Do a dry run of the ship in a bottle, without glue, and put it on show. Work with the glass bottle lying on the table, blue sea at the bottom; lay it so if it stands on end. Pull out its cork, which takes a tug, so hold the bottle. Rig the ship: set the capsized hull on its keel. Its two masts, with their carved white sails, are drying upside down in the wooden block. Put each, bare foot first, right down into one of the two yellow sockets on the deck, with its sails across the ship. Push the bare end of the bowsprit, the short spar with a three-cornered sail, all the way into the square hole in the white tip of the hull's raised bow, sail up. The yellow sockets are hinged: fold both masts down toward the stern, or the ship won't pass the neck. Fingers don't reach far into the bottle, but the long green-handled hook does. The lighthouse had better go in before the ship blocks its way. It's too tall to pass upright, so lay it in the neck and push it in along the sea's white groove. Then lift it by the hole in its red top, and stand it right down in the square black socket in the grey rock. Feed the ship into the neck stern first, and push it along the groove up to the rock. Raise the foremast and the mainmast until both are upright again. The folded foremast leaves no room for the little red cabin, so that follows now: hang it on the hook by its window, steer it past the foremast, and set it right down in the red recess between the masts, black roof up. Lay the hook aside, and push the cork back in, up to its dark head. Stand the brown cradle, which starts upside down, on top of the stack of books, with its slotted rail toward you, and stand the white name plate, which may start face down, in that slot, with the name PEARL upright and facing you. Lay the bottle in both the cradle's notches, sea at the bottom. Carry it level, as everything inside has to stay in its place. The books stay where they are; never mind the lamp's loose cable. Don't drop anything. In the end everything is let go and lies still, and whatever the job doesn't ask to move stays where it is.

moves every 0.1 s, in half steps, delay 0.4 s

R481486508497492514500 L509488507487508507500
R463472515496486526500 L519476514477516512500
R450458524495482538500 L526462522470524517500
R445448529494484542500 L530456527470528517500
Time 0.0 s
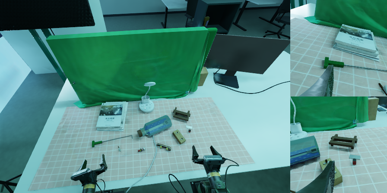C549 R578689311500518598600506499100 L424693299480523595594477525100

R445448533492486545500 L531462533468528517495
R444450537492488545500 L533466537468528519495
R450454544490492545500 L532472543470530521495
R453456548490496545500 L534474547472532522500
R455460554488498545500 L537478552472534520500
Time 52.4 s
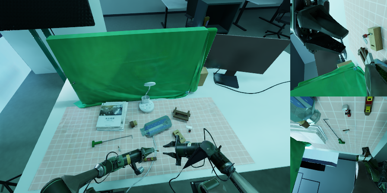C549 R526678309425564519490518402029 L508686309591521537474596509004

R558544542521504468500 L512536521497492532500
R564546546521504464500 L512538523497492536500
R553536539519502470500 L510528519497492528500
R558536542521502468500 L507530517497492532500
R566538542521500464500 L505534514497492536500
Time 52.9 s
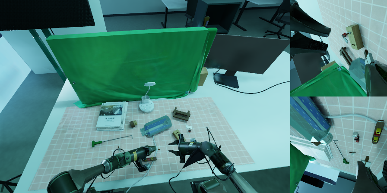C549 R534685314439574529493532405029 L511695313582541540453588506004

R578540547524498458500 L505536514496490544500
R582538550526496454500 L501536512498490546500
R580532547528494452500 L495534506496490548500
R580526547528492452500 L494532501496490548500
R578522545526490452500 L491526493496490548500
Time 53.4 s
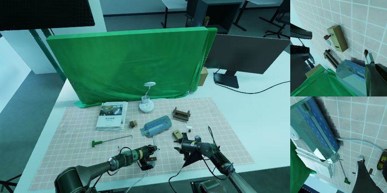C549 R544691320455580540500545411029 L513702316569559542434575502004

R574518545526488454500 L487522489496490548500
R568514542524484454500 L483516484496490548500
R565510540524482454500 L482512480496490548500
R561504538524480454500 L478506474496490548500
R557502537524478454500 L477502470496492548500
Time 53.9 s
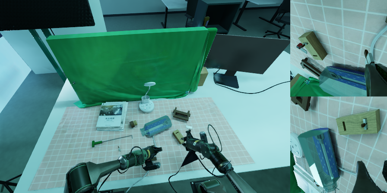C549 R558697328477582552518556419029 L513708316545578544414551497004

R551500535522476456500 L475500466496492548500
R545500532520474456500 L471500461495492550500
R539498532520472458500 L478510472497494536500
R533496529520470458500 L486520483498496520500
R526496528518468457500 L491516491499498510500
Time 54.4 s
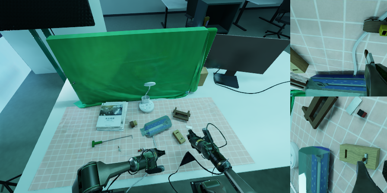C549 R569700333494578562543558431029 L511710312516588544403522491004

R520496526518468459500 L494508495499498506500
R514498523516466459500 L494502495
R508498521515464463500 L494500495
R501502516513464465500 L494500495
R497502514511462467500 L494500495
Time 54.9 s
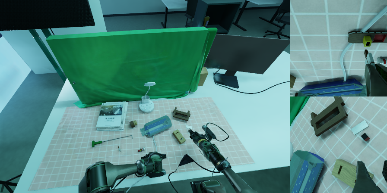C549 R575700337502571571568551447029 L508713309500591542401506489004

R491506511511460465500 L494500497
R487506509509458465500 L494500499
R482510504509456467500 L496500500
R478512502507454468500
R472516497507454470500
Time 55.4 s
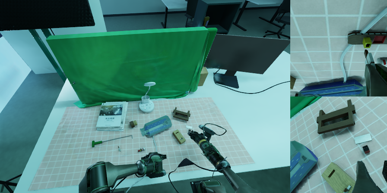C549 R577701339501564577588536469029 L508713308500591542401505489004

R467518493505452472500
R463522487502452476500
R461524482502452476500
R460526476500452480500
R462526476499458484500
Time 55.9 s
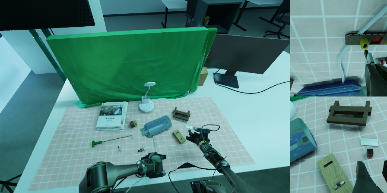C549 R574703339493560579598517496029 L508713308498591542401504488004

R468522479499464486500
R474520480499470490500
R478518482499476492500
R480516482497478494500
R479516484497478494500
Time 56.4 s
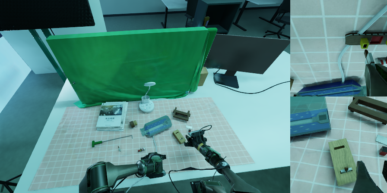C549 R569707335479562576597503524029 L508713308498591542401504488004

R481516484496480496500
R481516484496482498500
R485512487498486498500
R487510489498488498500
R491508491498492500500
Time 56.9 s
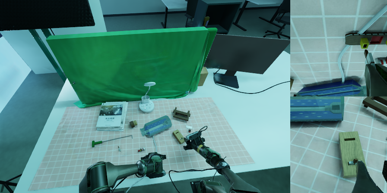C549 R566709332472563572593498538029 L508713308498591542401504488004

R493506493498494500500
R493506493498494502500
R492506495
R494504495
R496504498
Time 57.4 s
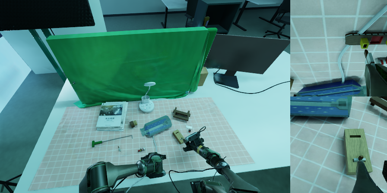C549 R565710331470564570591497542029 L508713308498591542401504488004

hold
hold
hold
hold
hold
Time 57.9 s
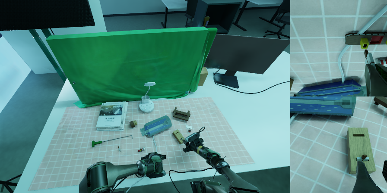C549 R564711330468565569589497545029 L508713308498591542401504488004

L500500500502498500500
L500502500
L500504500
L498506500502500502500
L498504500
hold
L496506500
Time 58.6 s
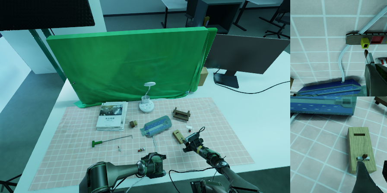C549 R564711330467565569589498545029 L508713308498590543401504488004

L496510502500498500500
L496512502
L496516502
L496520502
L496522500
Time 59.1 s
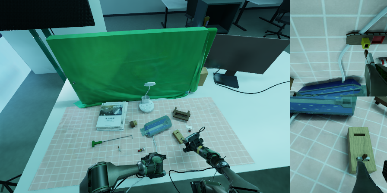C549 R564711330467565569589498545029 L508713308498590544401504488004

L496524500
L496526500
L496524500
L492524497
L488522497
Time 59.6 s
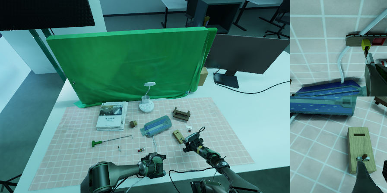C549 R564711330467565569589498545029 L508715308497589545401503487004

L486518497
L490514499
L490512499
L492510499
L496506498
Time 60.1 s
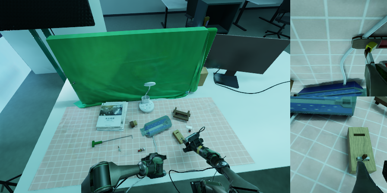C549 R564711330467565569589498545029 L509716309499589545401505487004

hold
hold
hold
R510488503509502487500 L506484499
R522476506518504476500 L510468497
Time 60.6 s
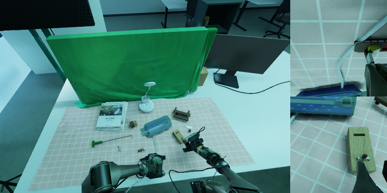C549 R564711330467565569589498545029 L507718308497590544401503487004

R534468501523506464500 L502444500500496498500
R539466495524508458500 L493426505498490496500
R542474476516508455500 L479430512499478488500
R542482460508508453500 L468444517498466482500
R524504438493496463500 L462460521498458478500
R504518430487490469500 L460470518496456478500
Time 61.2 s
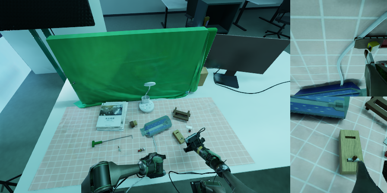C549 R568708330477561575589482542029 L507715309496590544401503485004

R497520444486484483500 L471480509497470486500
R499514464489488493500 L484486503499482492500
R486514461484480495500 L480486504499478490500
R473518445481472492500 L467482509497468484500
R462524436475466492500 L459478512496458480500
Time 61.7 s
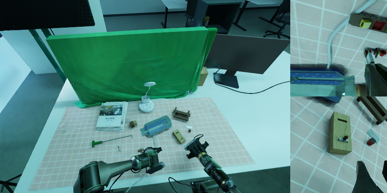C549 R572707321492564576580459543029 L501707312497591541408514463004

R452522437473462491500 L459476512496456478500
R444514449472460493500 L461478510498456476500
R440506458474460494500 L461478510498456476500
R434500470476460496500 L461478508498454476500
R430498478476460496500 L463478509498454476500
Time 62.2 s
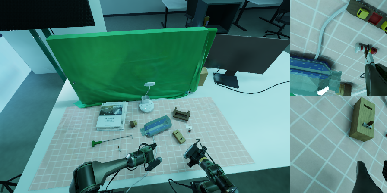C549 R568711311484574566570462560029 L496705314496592539419520445004

R423494487478458498500 L465480507500456476500
R418492493478458500500 L465480507500456476500
R412492498480458502500 L467480507500456476500
R408494498482458504500 L467478505500456476500
R432496498488468505500 L480482502500470480500
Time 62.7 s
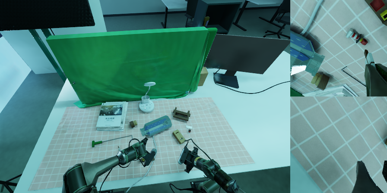C549 R557712304472585545549472583029 L486703316496593536443528423004

R432498496487470507500 L480484502502472482500
R424502495487466507500 L480484502502470480500
R430498496489470505500 L482484502502472482500
R424500495489470507500 L482482502502470482500
R418504493489468509500 L480482502502470482500
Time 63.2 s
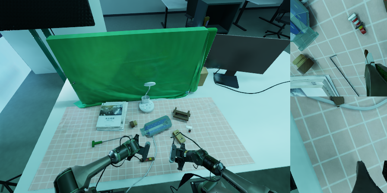C549 R542712305461589525526485595029 L479701317498594535471533410004

R423506491489468509500 L482484502502472482500
R419508491489468509500 L482484500502472482500
R415510490491468511500 L482484500502470482500
R413512488491470511500 L482484500502470482500
R441504487493478509500 L478484500502466480500
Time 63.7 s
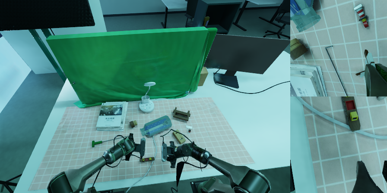C549 R529713306454588510508493599029 L474700317499594534492534406004

R469498487495488506500 L474482500502462478500
R487494489496492504500 L472482499502456476500
R491494489498494502500 L472482499502456476500
R491494489 L472482497504454474500
R493494491 L474482498504456474500
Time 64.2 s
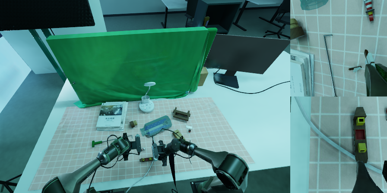C549 R515717306448585498492497600029 L469699317500594534516533407004

R495494491 L474482496504456474500
R497496494 L474482496502456476500
R498498498 L474482496502456476500
L474482496504454476500
L474484494504454474500
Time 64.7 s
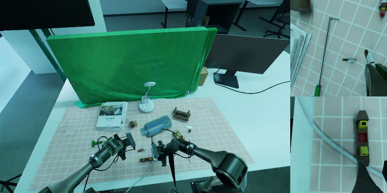C549 R514716306448585496490498599029 L462697316502594535548529417004

L476484494504454474500
L478484494504456474500
L478484494506456476500
L486486497506470482500
L488486499506474482500
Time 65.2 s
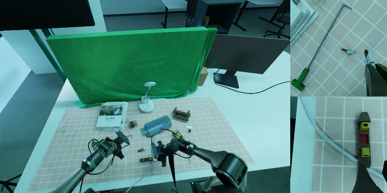C549 R514716305447585496489498599029 L456695315504593536575521437004

L490486499506476482500
L490486497506472482500
L490486497506472482500
L488486497506472482500
L488486497506472482500
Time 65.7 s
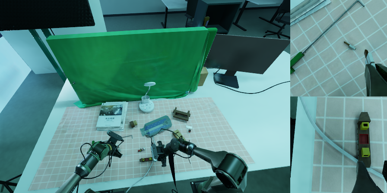C549 R514716305447585496489498599029 L451695313505593537590512458004

L494486499505480486500
L500486502505488492500
L502488504507496495500
L504488504506498497500
L504488504506500499500
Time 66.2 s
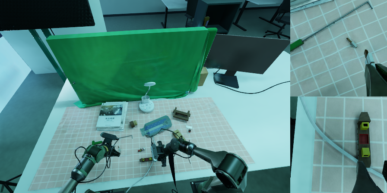C549 R514716305447585496489498599029 L448694312506592539597503477004

L504488504506500499500
L502490504
L502492504
L502494504
L502496502
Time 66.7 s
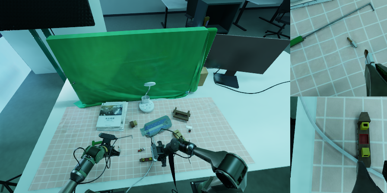C549 R514716305447585496489498599029 L448694311507592539598501481004

hold
hold
hold
R490514499
R480528500
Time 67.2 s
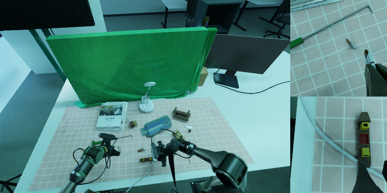C549 R514716305447585496489498599029 L448693312507591541598501481004

R474536502498500500500
R476536504
R478532504
R480530502
R486520503502500500495
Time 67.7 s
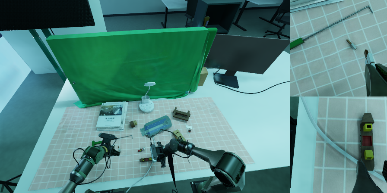C549 R512718304447585494488500599029 L448693312507591541598501481004

R492512503502500500495
R496506504
R498504502
R500504502
R500504502
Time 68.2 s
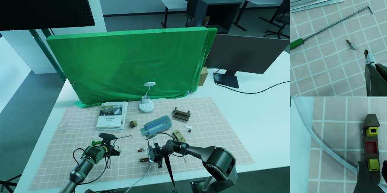C549 R509723305447585494489501599026 L448693312507591541598501481004

R498504502502500498495
R500504500502500498495
hold
hold
hold
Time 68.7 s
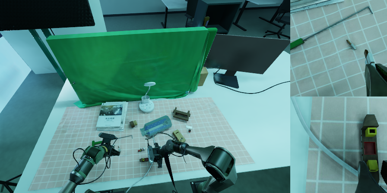C549 R509724305447585494489500599023 L448693312507591541598501481004

hold
R502500500500500500495
R502500498500500500495
R502502498500500500492
R502502500500500500493
R500500498498500500495
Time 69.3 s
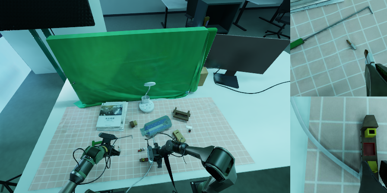C549 R508724305447585495489499599019 L448693312507591541598501481004

R500500498498500500495
R500500500500500500495
R500500500500500500495
R500500500500500500506
R500500500
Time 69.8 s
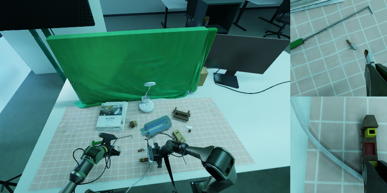C549 R508724305447585495489499599011 L448693312507591541598501481004

R500500500501502488500
R500500498502502476500
R500500500503502468500
R500500502503500466500
R500500500503500464500
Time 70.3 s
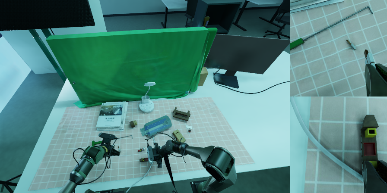C549 R508724305448585495489499599011 L448693312507591541598501481004

R500500500503502464500
R502500500503502464500
R502498500503502464500
R504500500503502462500
R502500498505502462500
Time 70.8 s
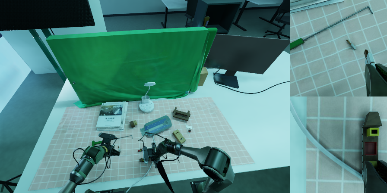C549 R507723305466594497489499599011 L448693312507591541598501481004

R504498500505502462500
R504498500505502462500
R504498498503502462500
R504498498503502464500
R504498498502500474500
